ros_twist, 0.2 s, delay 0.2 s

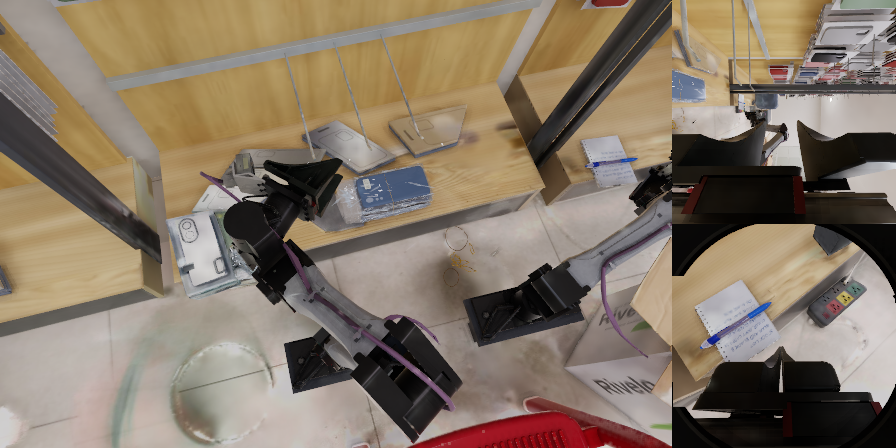R 233 -664 36, 66 -55 -51, -64 -77 -1, 0. L 263 151 418, 72 -70 0, 1 1 100, 49. Camera -81 225 1076, 35 -8 -93, -23 -97 0

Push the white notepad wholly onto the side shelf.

right_twist: {linear: {x: 0.014, y: 0.007, z: -0.017}, angular: {x: 0.00, y: 0.00, z: 0.00}}
right_gripper: {position: 0.000}
left_twist: {linear: {x: 0.000, y: 0.000, z: 0.000}, angular: {x: 0.00, y: 0.00, z: 0.00}}
left_gripper: {position: 0.050}
